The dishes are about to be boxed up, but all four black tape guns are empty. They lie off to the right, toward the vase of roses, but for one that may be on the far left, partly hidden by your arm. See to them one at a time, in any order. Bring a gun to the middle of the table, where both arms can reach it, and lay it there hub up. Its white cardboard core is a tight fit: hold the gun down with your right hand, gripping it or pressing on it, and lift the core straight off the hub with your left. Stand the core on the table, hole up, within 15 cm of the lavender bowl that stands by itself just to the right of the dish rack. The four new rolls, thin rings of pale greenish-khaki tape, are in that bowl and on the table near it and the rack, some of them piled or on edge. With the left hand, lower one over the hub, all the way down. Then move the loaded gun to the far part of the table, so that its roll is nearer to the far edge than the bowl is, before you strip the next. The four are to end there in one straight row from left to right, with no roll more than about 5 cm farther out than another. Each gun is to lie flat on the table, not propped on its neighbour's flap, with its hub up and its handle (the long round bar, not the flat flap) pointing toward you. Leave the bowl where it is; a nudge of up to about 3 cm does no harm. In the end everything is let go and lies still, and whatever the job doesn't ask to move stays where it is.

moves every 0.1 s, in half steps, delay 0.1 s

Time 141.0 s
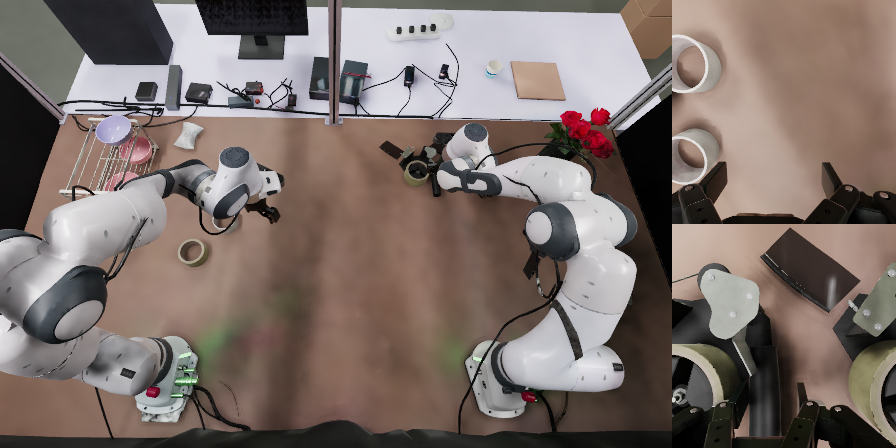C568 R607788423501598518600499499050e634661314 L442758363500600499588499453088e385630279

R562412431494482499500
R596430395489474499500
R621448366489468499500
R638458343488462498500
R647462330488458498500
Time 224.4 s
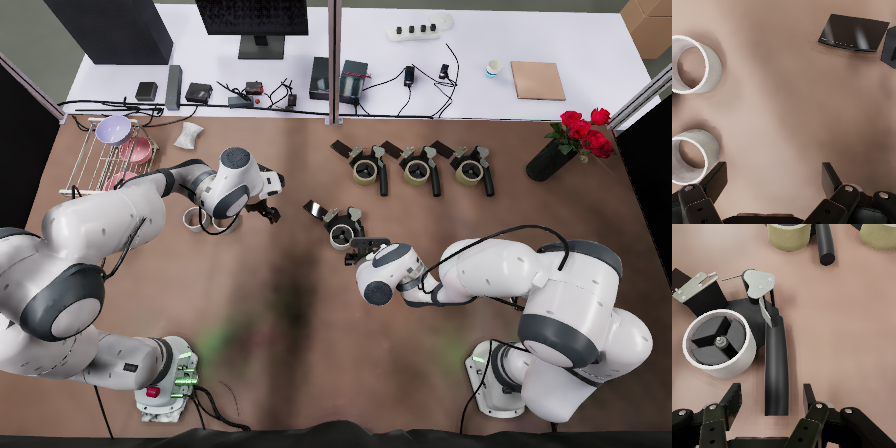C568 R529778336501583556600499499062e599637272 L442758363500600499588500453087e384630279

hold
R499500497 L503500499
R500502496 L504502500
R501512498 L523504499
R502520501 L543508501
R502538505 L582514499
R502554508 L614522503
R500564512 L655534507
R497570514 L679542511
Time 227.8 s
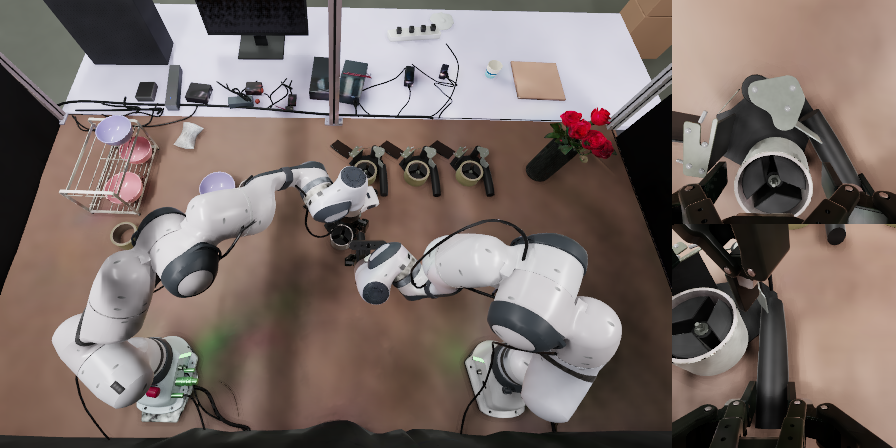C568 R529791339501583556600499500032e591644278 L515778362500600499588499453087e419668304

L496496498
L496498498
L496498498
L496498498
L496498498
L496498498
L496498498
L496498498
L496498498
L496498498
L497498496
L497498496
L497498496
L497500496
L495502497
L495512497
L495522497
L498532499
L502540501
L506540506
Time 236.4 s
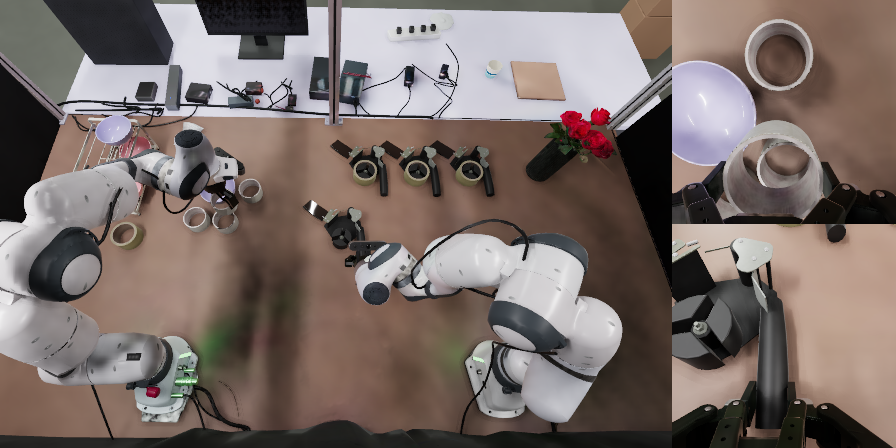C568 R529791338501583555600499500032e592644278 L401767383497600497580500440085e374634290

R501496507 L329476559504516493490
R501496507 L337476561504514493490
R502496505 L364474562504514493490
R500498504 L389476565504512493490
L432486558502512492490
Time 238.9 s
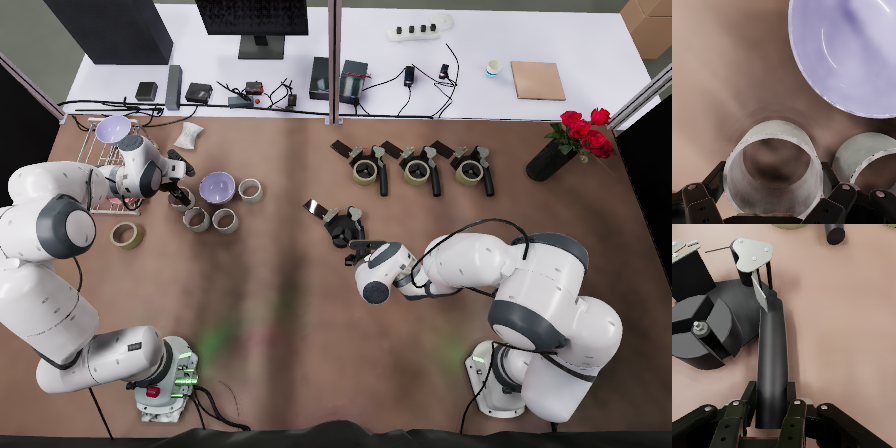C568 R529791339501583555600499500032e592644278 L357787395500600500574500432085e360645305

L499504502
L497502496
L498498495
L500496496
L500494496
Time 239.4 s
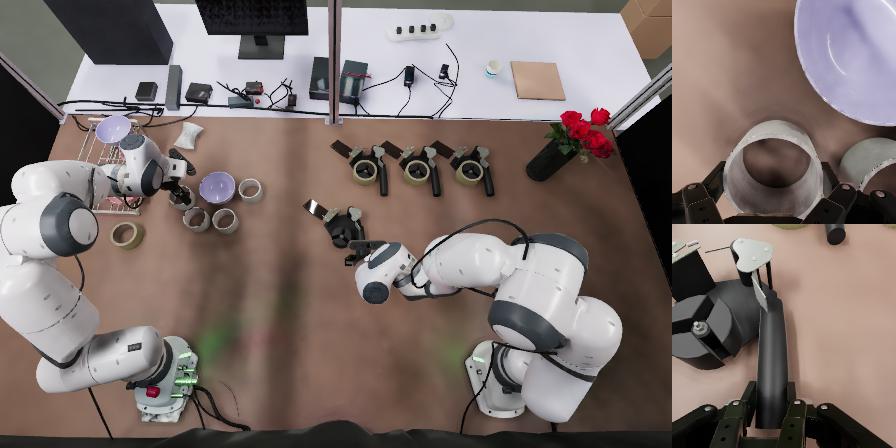C568 R529791339501583555600499500032e592644278 L357788396500600499573500432085e360646306

L500494496
L500494496
L500494496
L502494496
L502494496
R500500500500500500514 L502496496
R500500500500500500511 L502498496
R500500500500500500511 L501504498
L501508498
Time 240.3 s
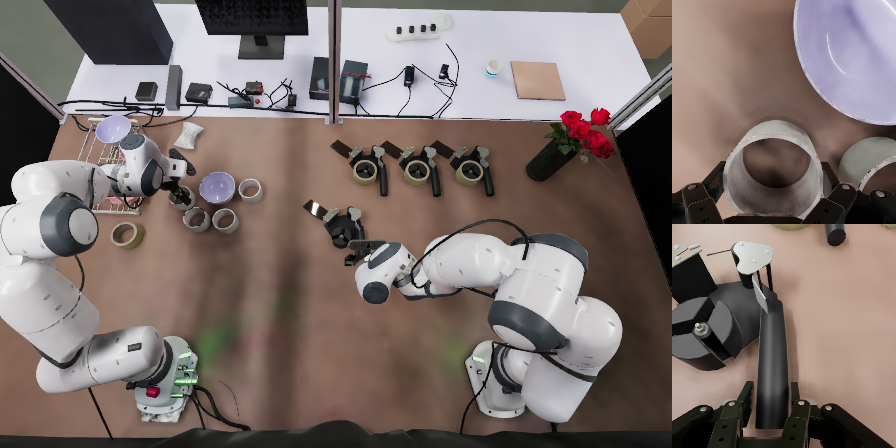C568 R529790339501583556600499500041e592644278 L357788396500600499573499431085e360646306

R506504494 L501510498
R508506493 L501512498
R508506493 L501512498500500500514
R508506493 L501512498
R508506493 L501512498
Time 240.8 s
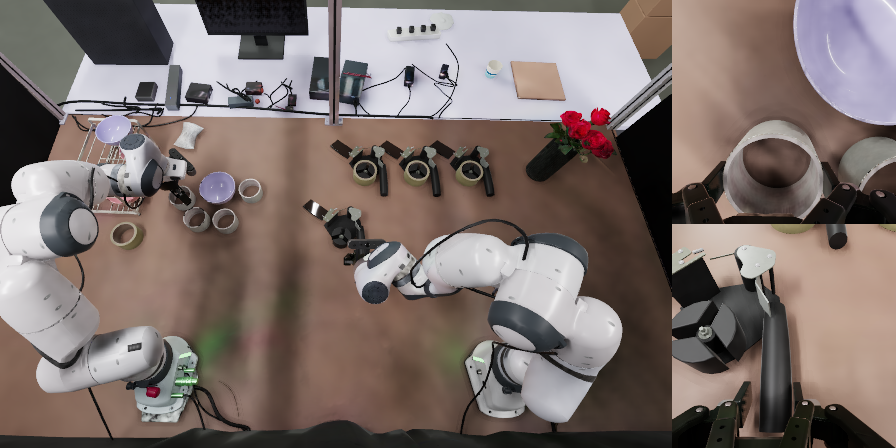C568 R528790339500583556600499500043e592644278 L357788396500600499573499431085e360646306

R506504494 L501510498
R502502496 L501512498
L501510498
L501510498
L501510498
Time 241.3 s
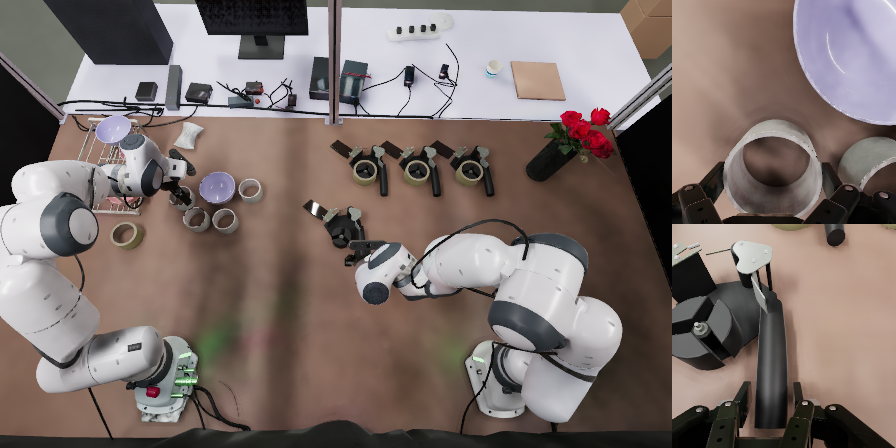C568 R529791339501583556600499500043e592644278 L357789396500600499573499431087e360646306

L500506500
hold
hold
L500490504
L501480503
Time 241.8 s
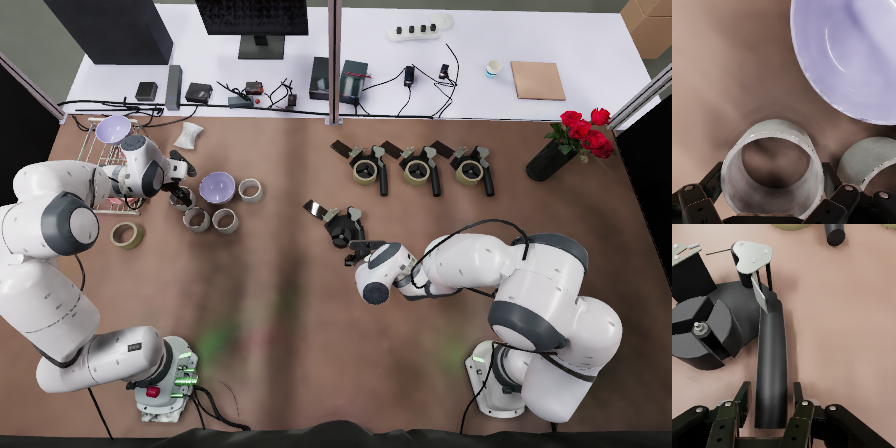C568 R529791339501583556600499500043e592644278 L357790395500600498573499432087e360646306

L501450494502498501500
L502418488502496501500
L506410455500484500500
L511412417498472499500
L508430368496450498500
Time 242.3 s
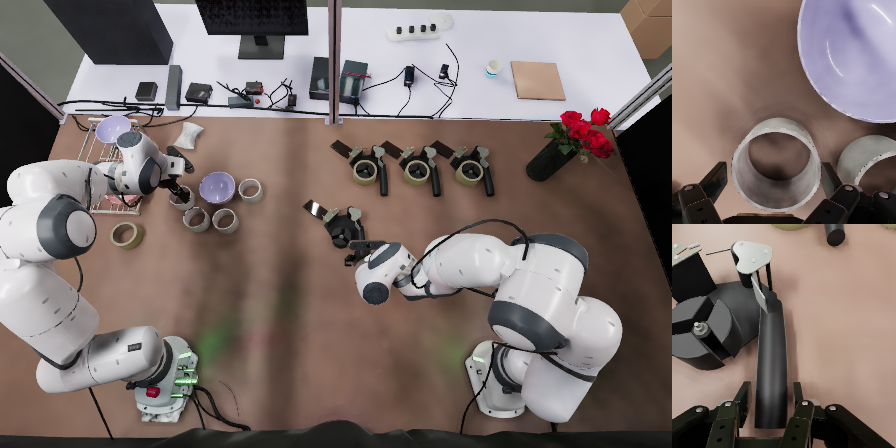C568 R529791339501583556600499500043e592644278 L357784396500600500574500433087e361643303

L501448332496432498500
L470456317498412499460
L440458317502400501460
L409458332503390499460
L392458348504386500460
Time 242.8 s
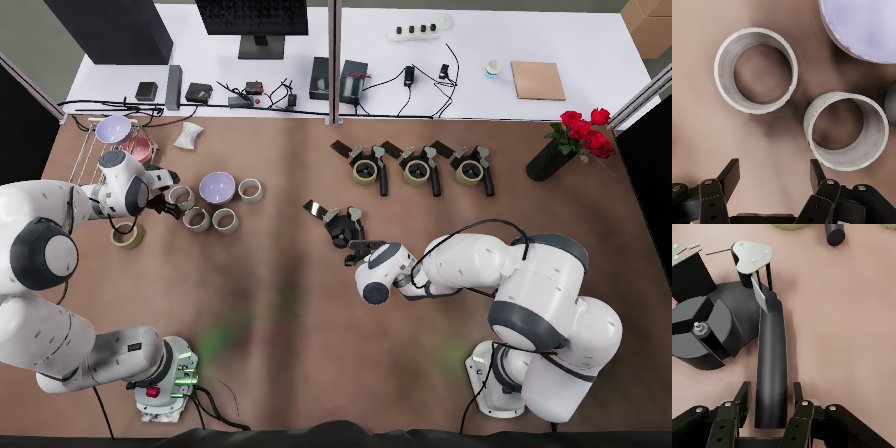C568 R529791339501583556600499500043e592644278 L352778370500600497596499473060e364632286

L377458371504384500476
L369460390504384500484
L363462425504392500500
L358466452504400500500
L371472482503418499500
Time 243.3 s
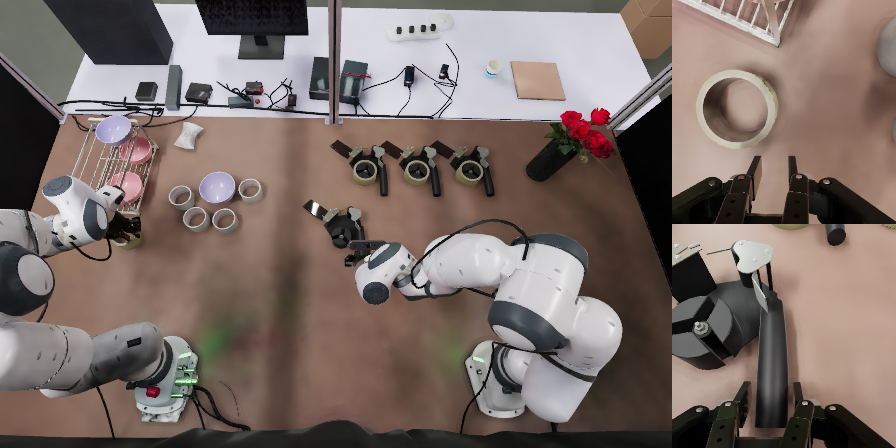C568 R529791339501583556600499501043e592644278 L322773348500600499588501548028e361627272

L385474506501432498500
L419484520500454496500
L447498526498468495500
L474518522496480495500
L491530516496486495500
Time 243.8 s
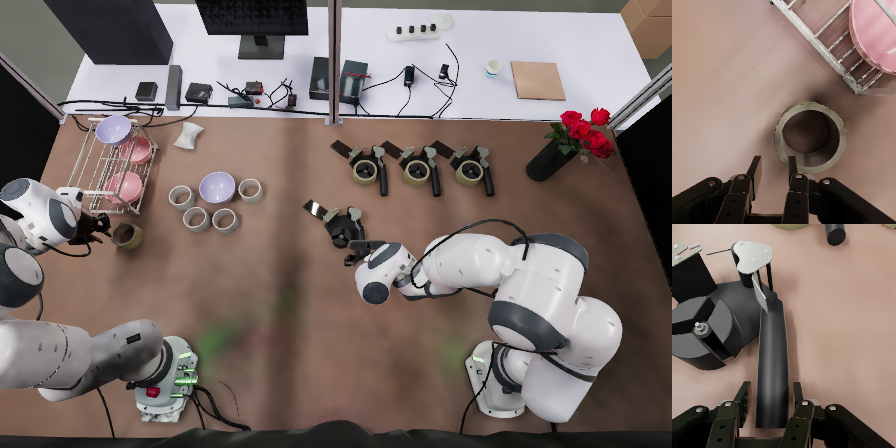C568 R529791339501583556600499500043e592644278 L306770348499600502572500569028e358628272

L499526511496490495500
L500518512497492496500
L500508513499492497500
L499502515501492498500
L500498513501492498500
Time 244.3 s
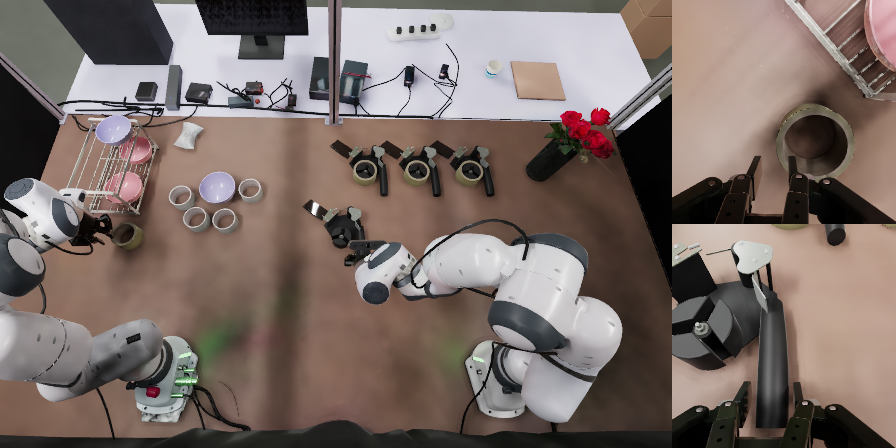C568 R529791339501583556600499500043e592644278 L306774348500600499571501570028e356629276

L501498514501492498500
L501498514501492498500
L502498513501492498500
L500500512501494498500
L502502508
L503502504
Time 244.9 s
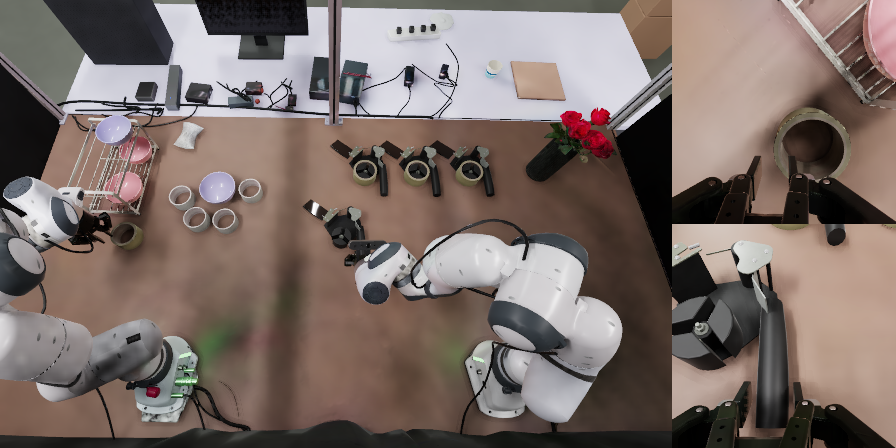C568 R529791339501583556600499500043e592644278 L305773349500600500569500572028e356629277

hold
hold
hold
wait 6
L496500498
L493504496
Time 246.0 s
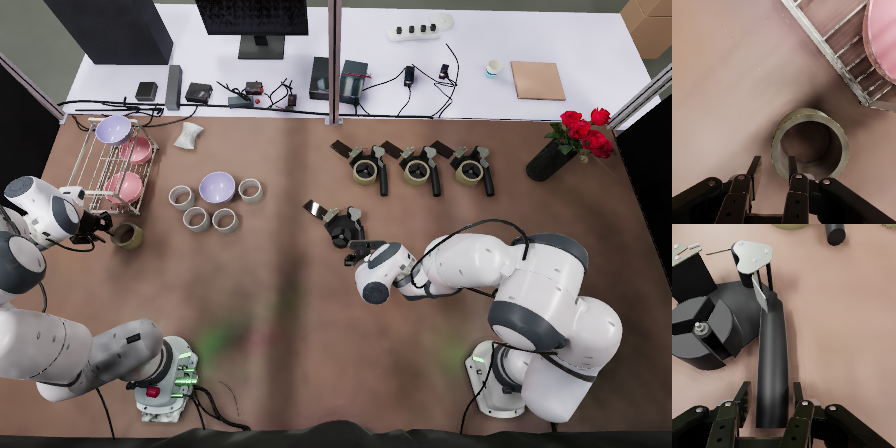C568 R529791339501583556600499500043e592644278 L306774350501600499568500573028e355630277

L494516499
L494530499
L496546500
L496560503
L494560506
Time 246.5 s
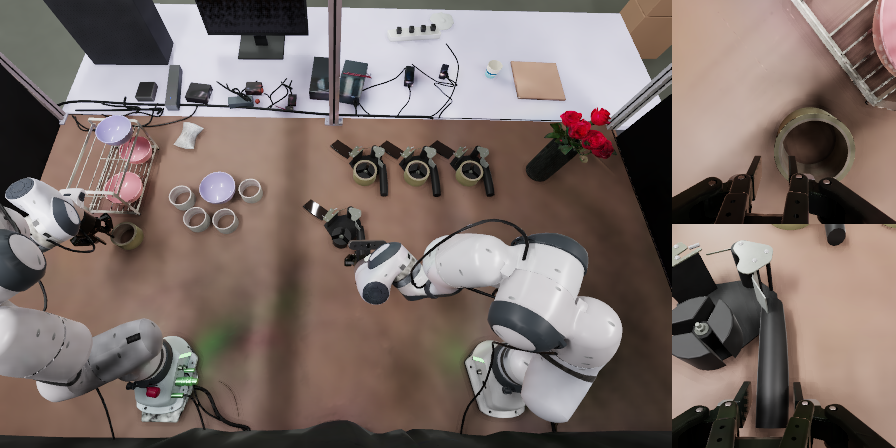C568 R529791339501583556600499500043e592644278 L305776349501600499567500574028e354631279

L494556506
L493540508
L492524507504504502500
L491512509504506502500
L492506507505506503500
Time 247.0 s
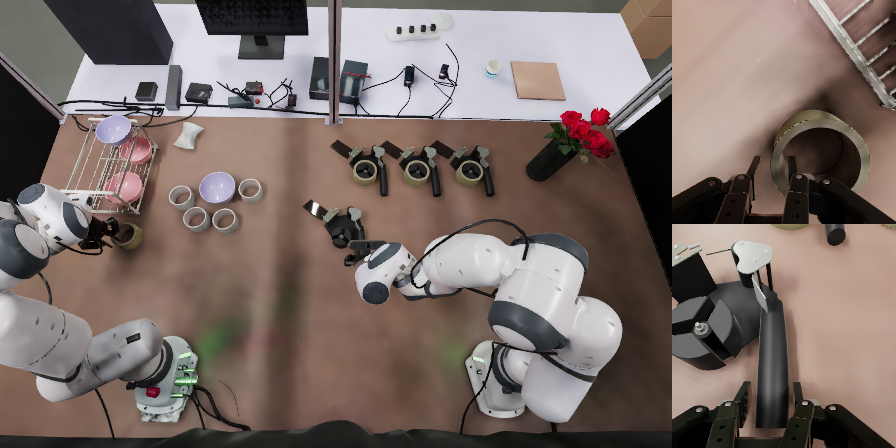C568 R529791339501583556600499500043e592644278 L306784349502600498567501574028e352633284

L492504507506506501500
L494504506504506500500
L496506503
L498506499
L500504500
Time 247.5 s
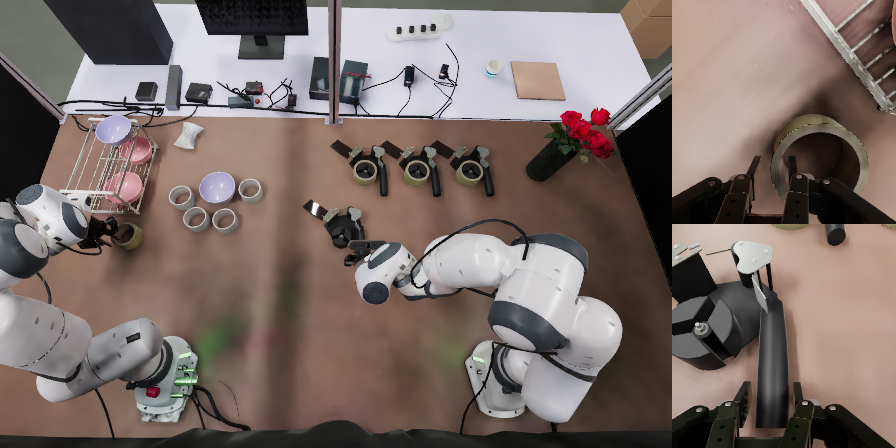C568 R529791339501583556600499500043e592644278 L305784349501600500568499573028e351634285

hold
hold
hold
hold
L501498498500500500472
L501498498500500500471
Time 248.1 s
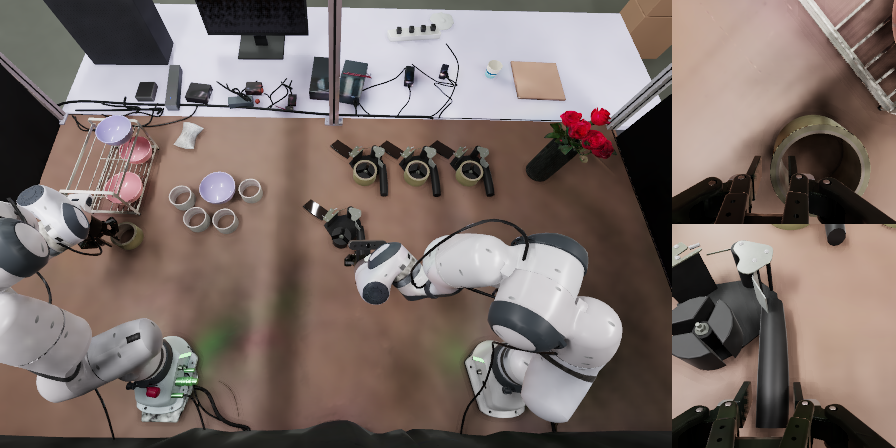C568 R529791339501583556600499500043e592644278 L305785350501600500569499573027e351634285

L501498498500500500474
L501498498500500500490
L501498498500500500491
L501498498500500500491
hold
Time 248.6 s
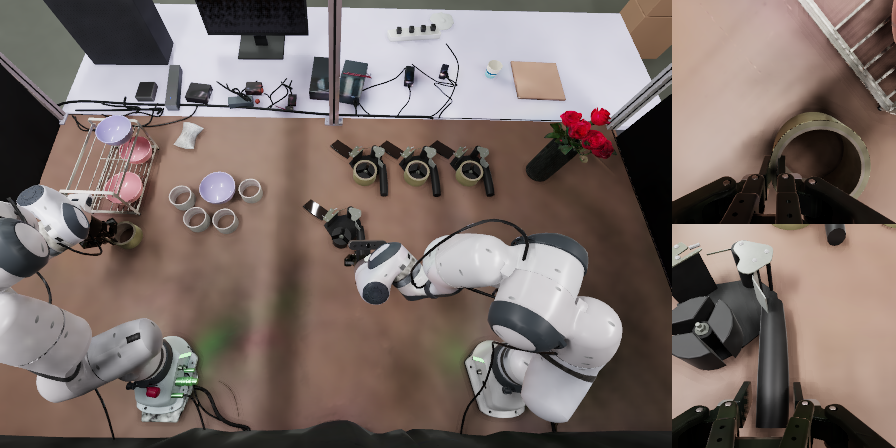C568 R529791339501583556600499500043e592644278 L305785350501600500569499573009e352633284

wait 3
L501490498
L501480498
L508446498
L514412499500502500491
L539390499501506503491
L562380499501512503491
L602406496500518504491
L635436491500522504491
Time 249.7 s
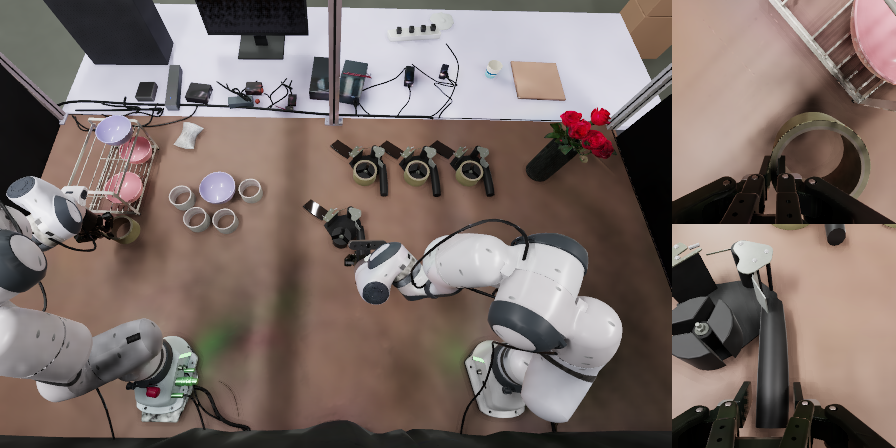C568 R529791339501583556600499500043e592644278 L310771352502600501573498568009e357629276

L664462487500526504491
L682476488502528505491
L690478490502530508491
L690476494505532507491
L691474497507534508491
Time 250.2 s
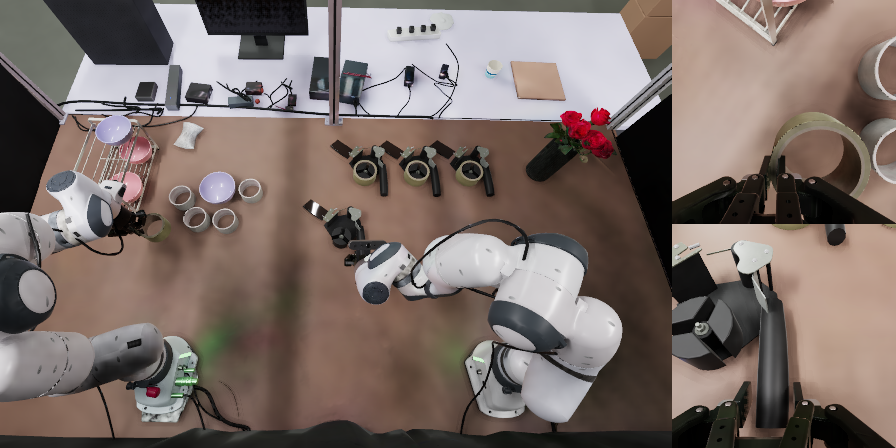C568 R529791339501583556600499500043e592644278 L340768353502600501584498554009e366626267

L687474499507534508491
L686474501508532507491
L688474502509532505491
L687476504509532505491
L689476505510532503491
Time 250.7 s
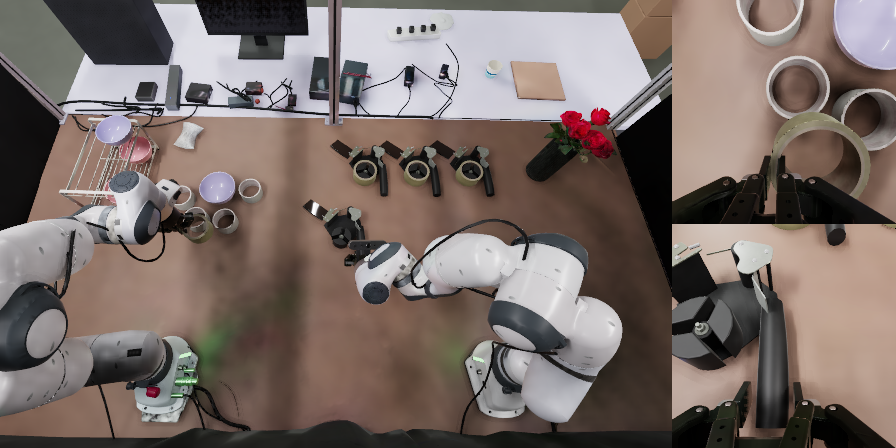C568 R529791339501583556600499500043e592644278 L381766353500600503596499528009e374625261

L689476509510532503491
L692474516508532502491
L693476521508532502491
L696484525506532501491
L698492526504532502491
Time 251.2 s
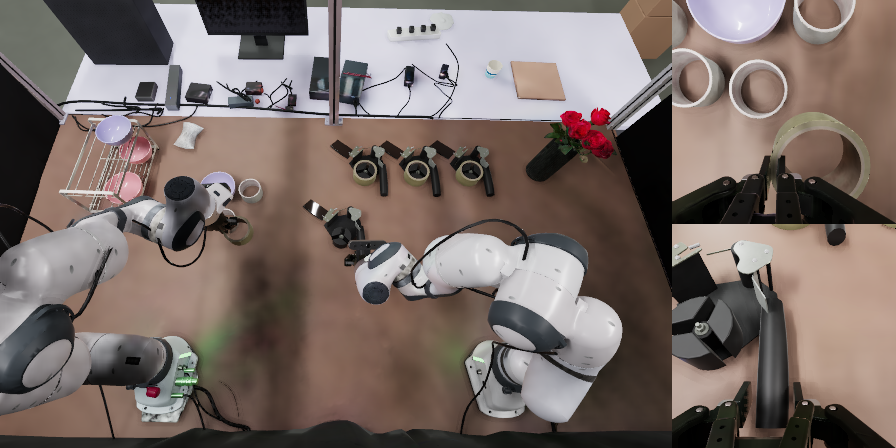C568 R529791339501583556600499500043e592644278 L414762352501600509600499506009e378625261

L701498528502532501491
L703502529502532501491
L705502530499532502491
L706502528499532502491
L706500528501530503491
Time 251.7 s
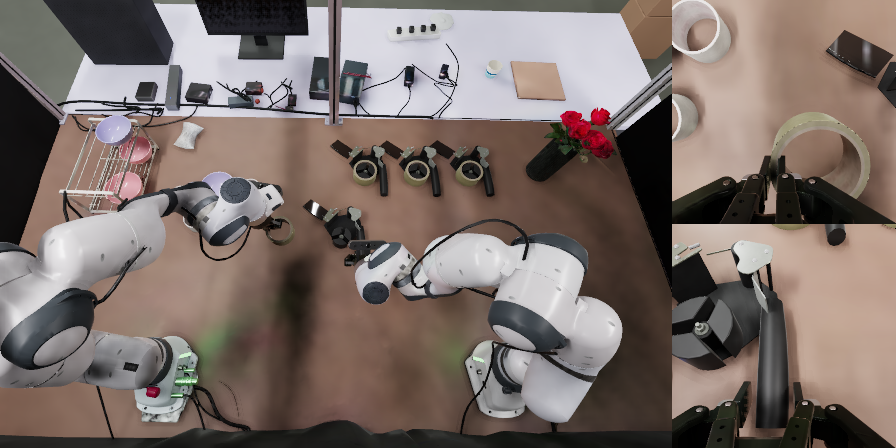C568 R529791339501583556600499500043e592644278 L451760354504599512598499480009e384629273

L700500529502530501491
L694500528502528501491
L673504530504524502491
L652508530504520502491
L619518528503514504491
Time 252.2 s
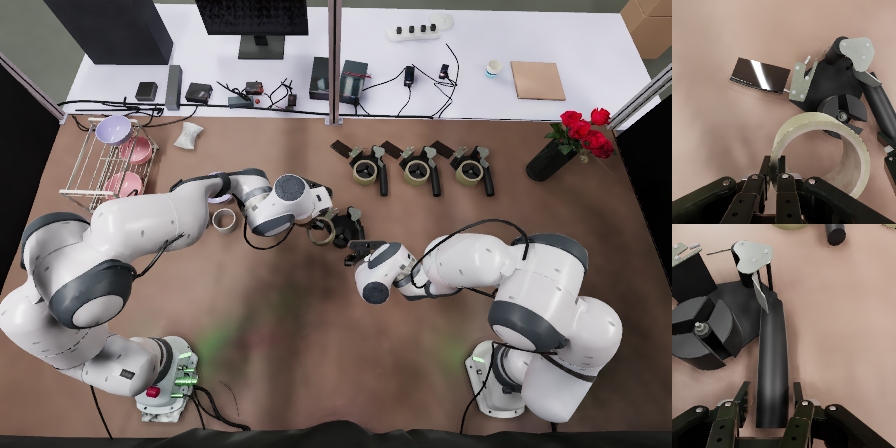C568 R529791339501583556600499500043e592644278 L488759355508599512590498457009e395638289

L592526527503508504491
L561536526
L538540526
L520536522504498505491
L514528521504496505491
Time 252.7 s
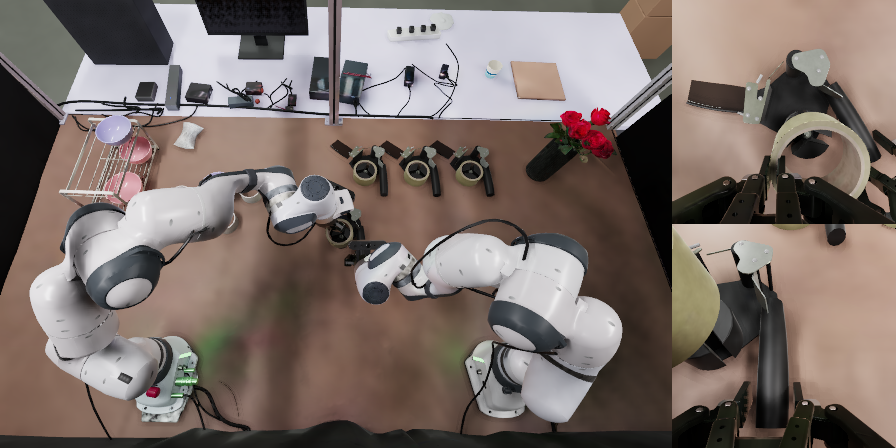C568 R529791339501583556600499500043e592644278 L499765356509599510587497451009e401645296

L512516520505496503491
L512506520506494501491
L513502518508494502491
L513500518508494502491
L513500518506494501491
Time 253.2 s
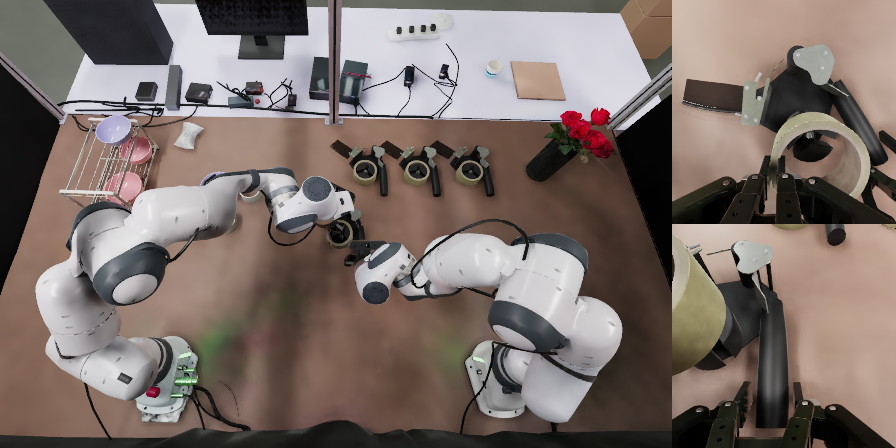C568 R529791339501583556600499500043e592644278 L498767357509599510587497451009e402646297

L513500518506494501491
L513502514504496500491
L509504509
L504506505
L501504503
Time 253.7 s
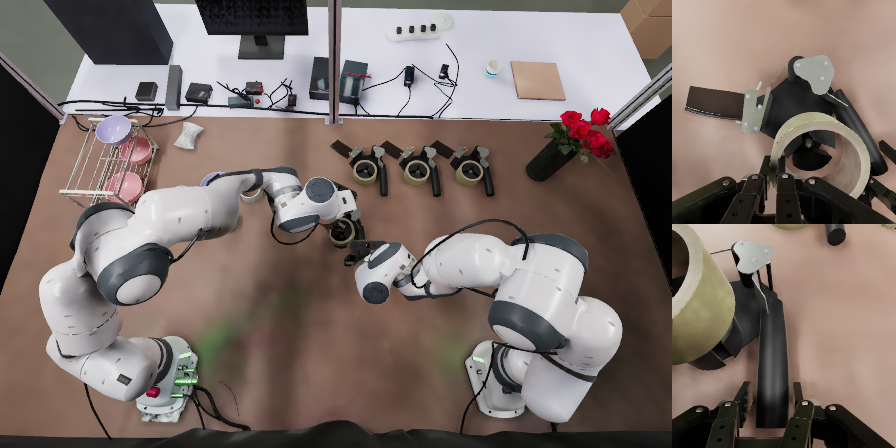C568 R529791339501583556600499500043e592644278 L500767359508599513588499452009e403647297

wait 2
L496496498
L496496498
L496498498
L496498498
L496498498
L496498498
L496498498
L497498496
L498498492
L498500492
L498502492
L498510492
L498518492
L498526492
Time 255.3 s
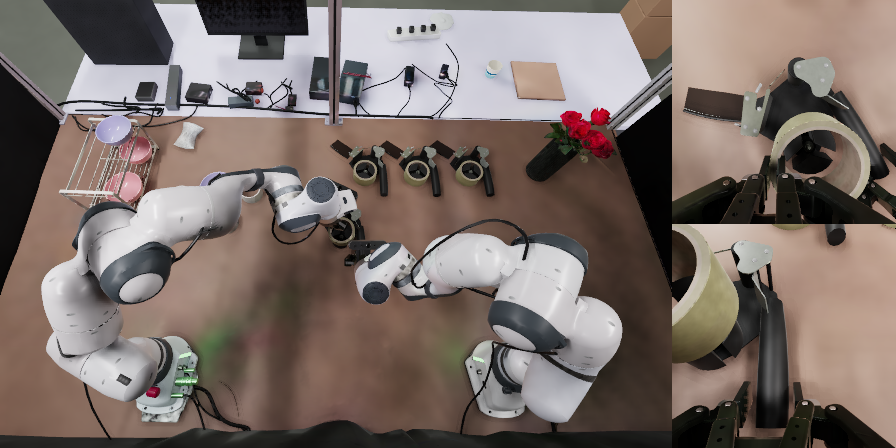C568 R529791339501583556600499500043e592644278 L500768359508599513588499452009e404648298

L498534492
L501540494
L503542495
L505540496
L507536499499498497491
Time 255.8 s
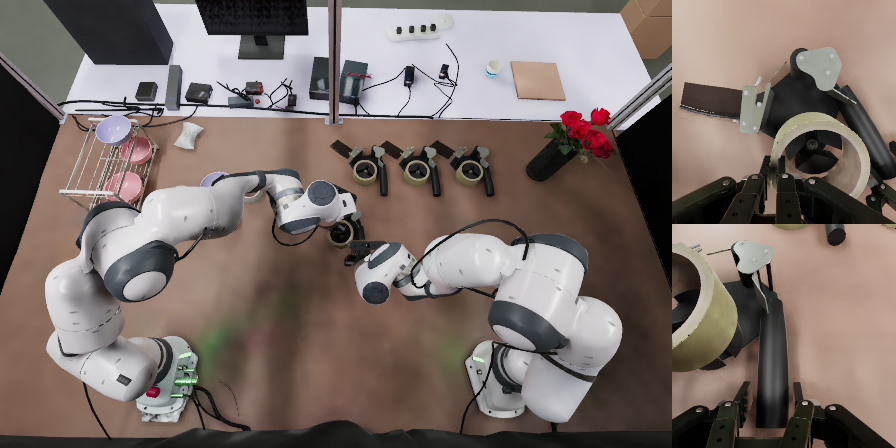C568 R529791339501583556600499500043e592644278 L499772358506599512588500452009e404649299

L509530500496498500491
L507530504492498502491
L508534507487498507491
L508540507482500508491
L511542506479500509491
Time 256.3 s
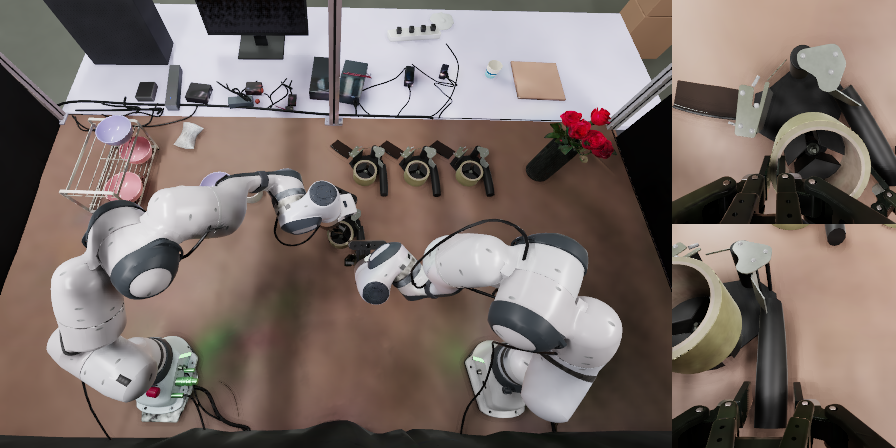C568 R529791339501583556600499500043e592644278 L499775359505599511588501453009e406652301

L514540503476502507491
L515532501478502506491
L518526501482504504491
L517518498487504500491
L515512497489504499491
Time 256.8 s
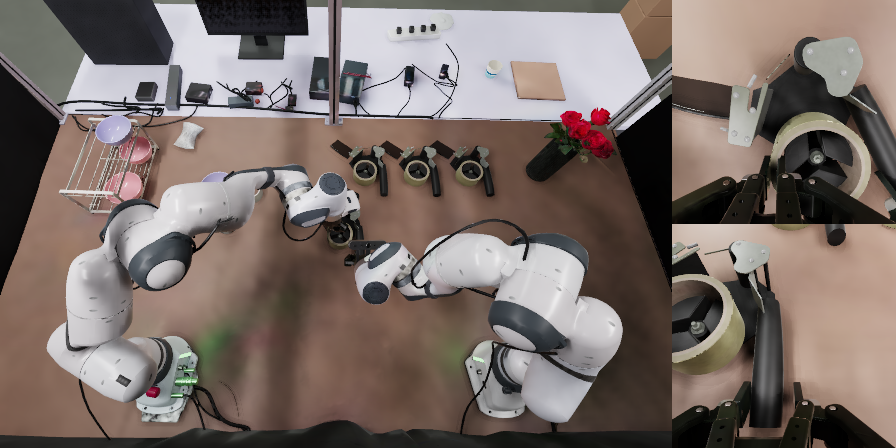C568 R529791339501583556600499500043e592644278 L500780360499600502589502454009e409658305

L512506495490504497491
L512504495492504498491
L511504492492504498517
L511504492492504498517
L510504494493502496517
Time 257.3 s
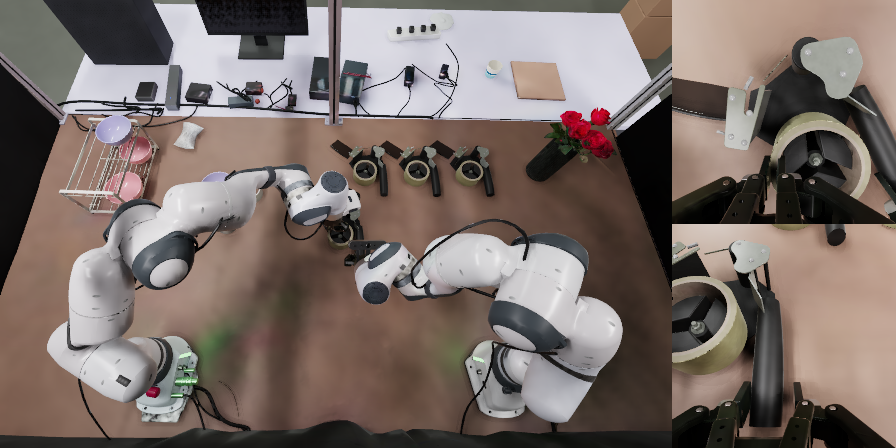C568 R529791339501583556600499500043e592644278 L500780360499600500588501453020e409660306

L507506495495502497506
L505508496
L502508496
L499504497
hold
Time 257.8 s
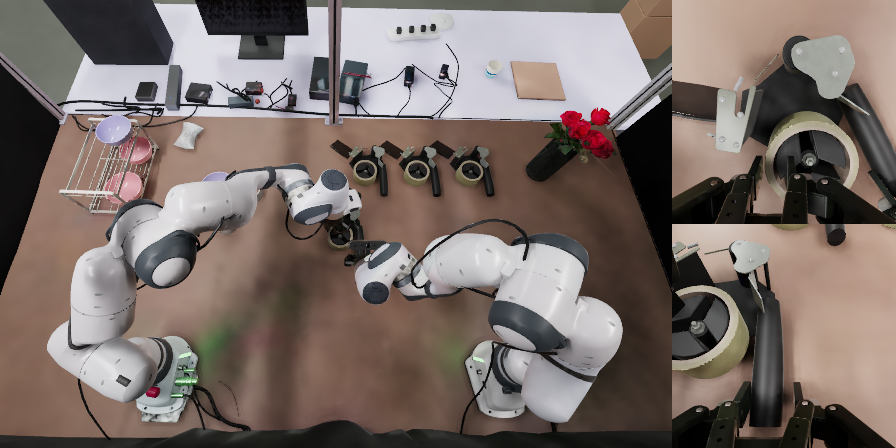C568 R529791339501583556600499500043e592644278 L501781360500600498588499453026e409661307

hold
L499496502
L497496501
L497490501
L497484501
L496452500
L494420499
L482390499
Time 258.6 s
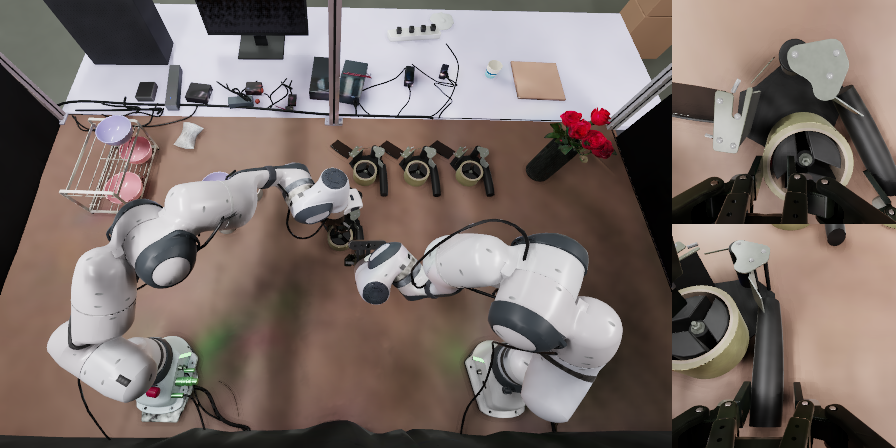C568 R529791339501583556600499500043e592644278 L503779360501600497588498453026e409660307

R503500499 L470368500
R502490501 L436384501
R502478501 L406410501
R502468508 L357450499504500505540
R502460517502500501500 L316482495504498505540
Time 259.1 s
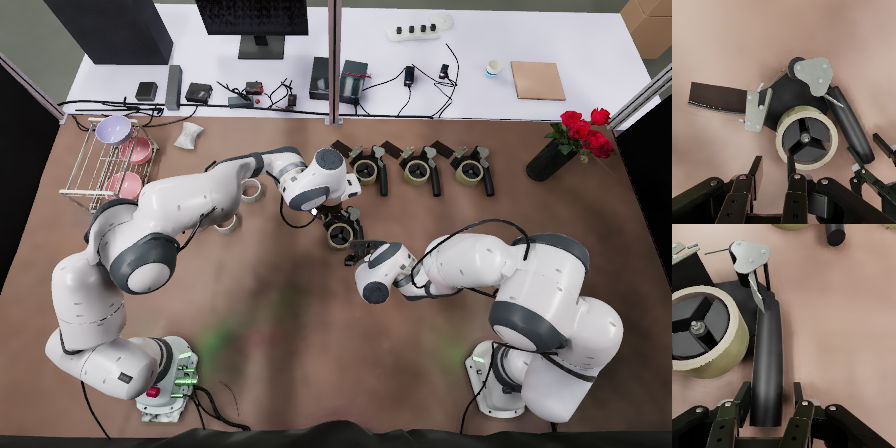C568 R529790339501583555600499500043e592643278 L498760362502600497588497452027e403651302

R501466535504498502500 L285496492505498503540
R502476547 L269500493506498501540
R502488556 L274498489508498502533
R497496560502496501500 L285494485510498503520
R489502553 L327490483510498503507
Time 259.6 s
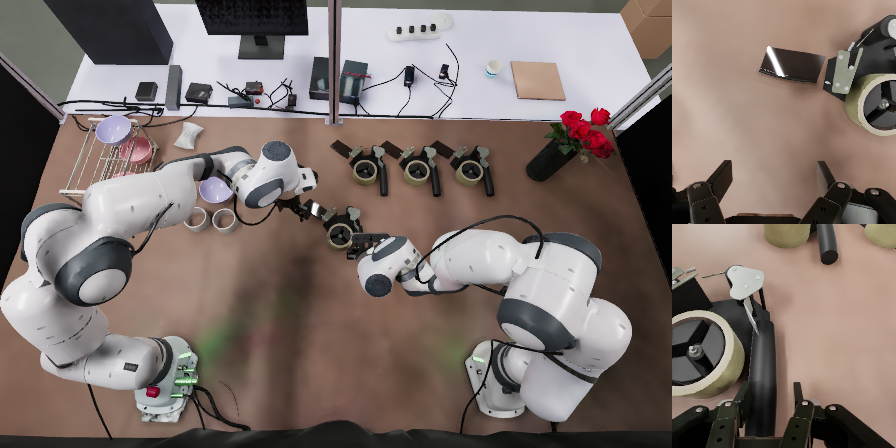C568 R531785344502582557600498500043e595641278 L464759365501600495588496452084e388638293

R483508543503496504500 L362490482510498503500
R479522530501496503500 L409490483510498503500
R476534519501494503500 L442492485508498502500
R475538516501494503500 L464494487509500500500
R475538516500494504500 L475496491507500499500
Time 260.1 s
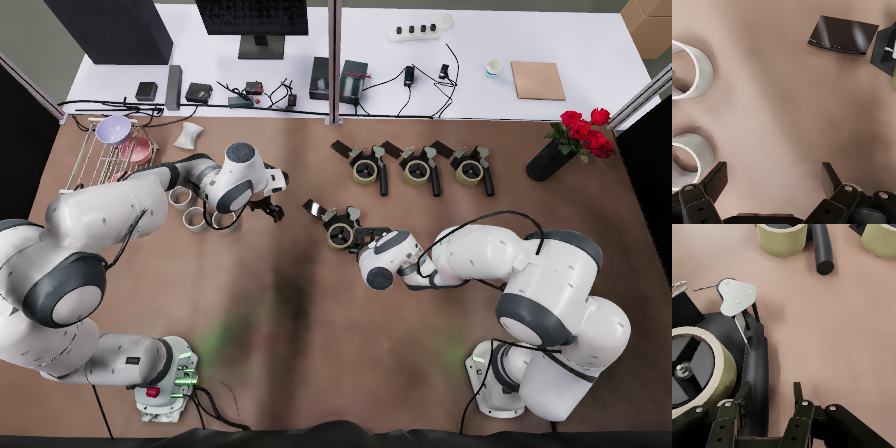C568 R532785349502582557600497500043e595642279 L445759364500600496588498452087e382632284

R478536515500496504500 L476496494507498499500
R479534514 L475494496506498501500
R482534513 L475494496508498502500
R483534511 L475494496508498502500
R483534511 L476494494506498501500
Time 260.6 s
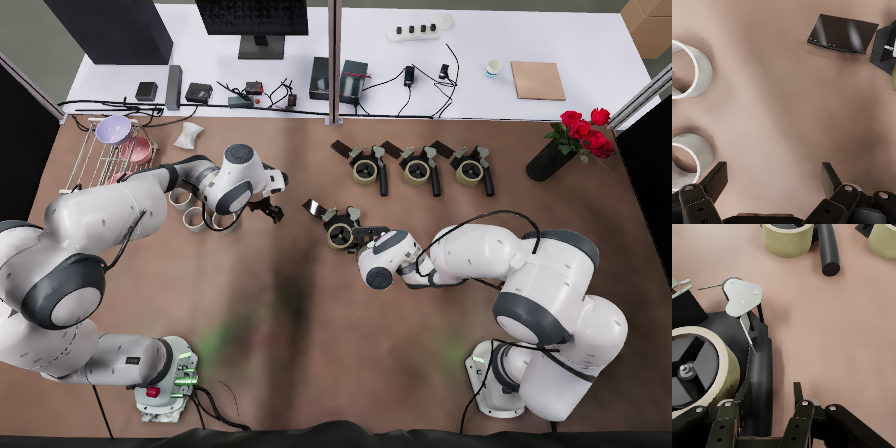C568 R531786349501582557600497502043e594643280 L445759364501600497588497452087e382632283

R483534511 L481494492
R486532508 L489496494
R493530505 L497498496
R501520503
R503508499 L506504501
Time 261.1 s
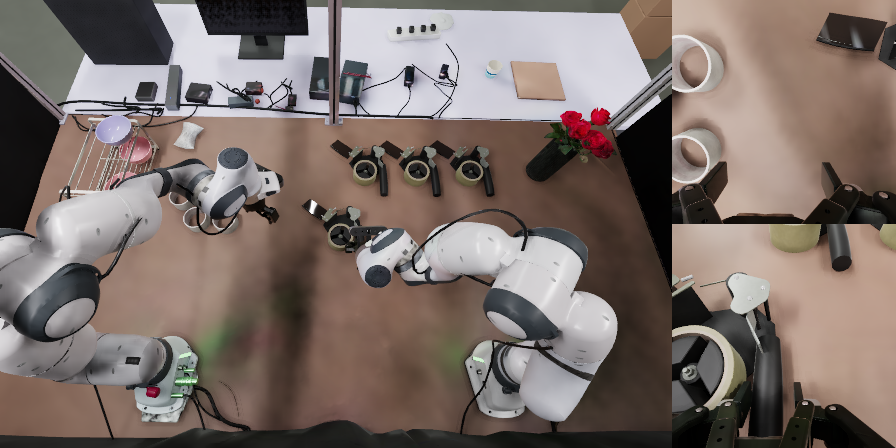C568 R529790351499582557600499503043e592645282 L441758363500600500588500453087e382630279

R500490500 L508504502
R497478501 L507504504
R497476501 L507504504
R498476499 L507504504
R498478499 L507504504
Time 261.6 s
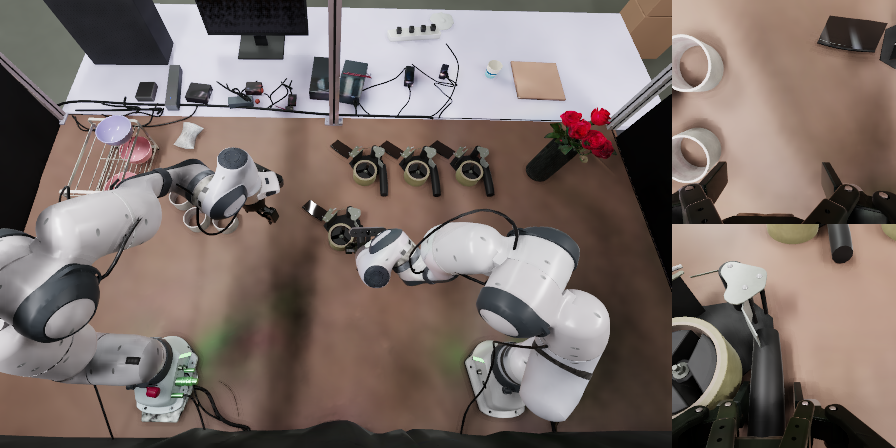C568 R530792351500583556600498502043e590647283 L441758362500600500588500453087e382630279

R502482496 L507504504
R505490496 L507504504
R506494494 L507504504
R506498494 L505504503
R506502497 L505504503
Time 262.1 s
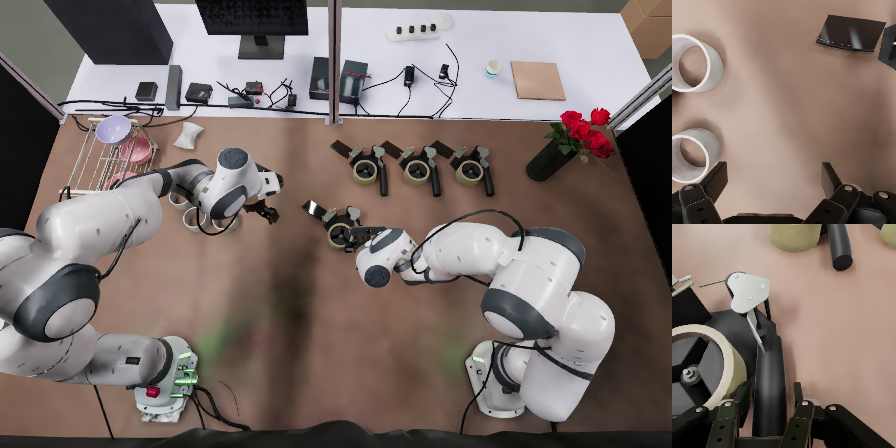C568 R529790351499582557600500503043e591646282 L441758362500600499588499453087e382630279

R505504498 L504502505
R504504500 L503500504
hold
hold
hold
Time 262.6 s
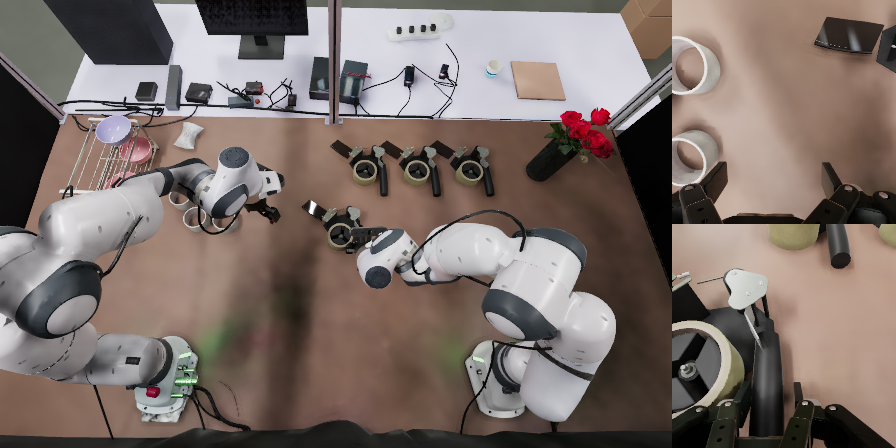C568 R529790350499582557600499503043e592646282 L442758363501600499588499453087e382630280

hold
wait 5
R501500503500502500460
R499500502500502500460
R499500502500502500460
R497502501500500500467
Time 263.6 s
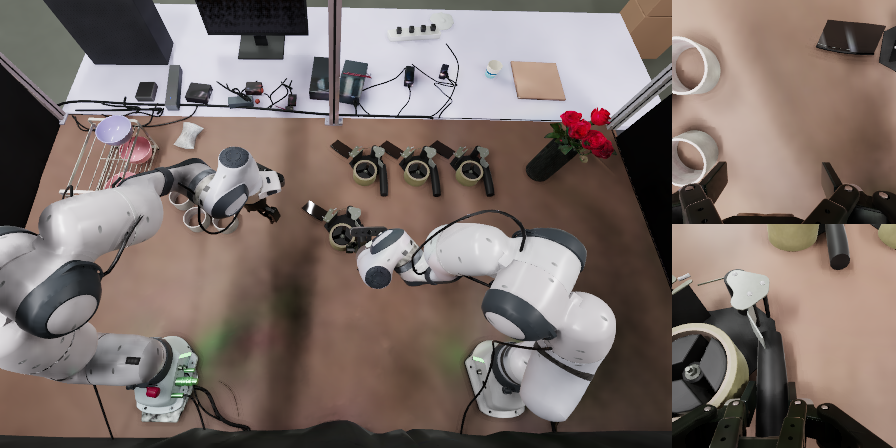C568 R530790351499582557600499503033e592646282 L442758363501600499588499453087e382630280

R497502501500500500467
R497502501500500500467
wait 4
R499490502
R499480502
R493460512
R489442524
R475442555
R460446581501500503490
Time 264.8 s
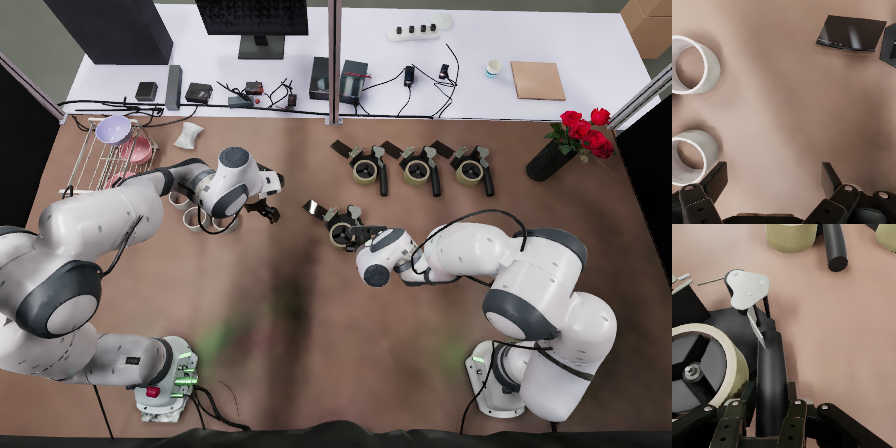C568 R530789352501582557600498502033e592646282 L442758363501600499588499453087e382630280

R445456618
R431470644
R417486669
R405498683498500504490
R397504690
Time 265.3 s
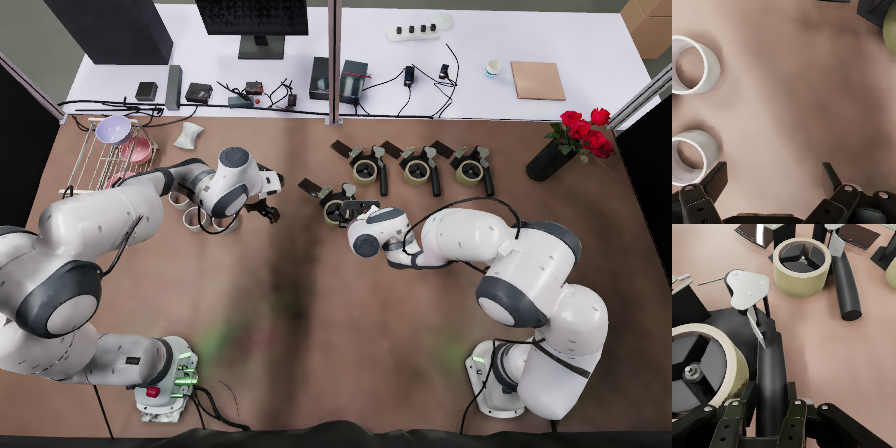C568 R522782377503582557600497499033e591653290 L442758363501600499588499453087e382630280

R392504694
R393500683502498505490
R399496673502498505490
R412494645501498507490
R422490622501498507490
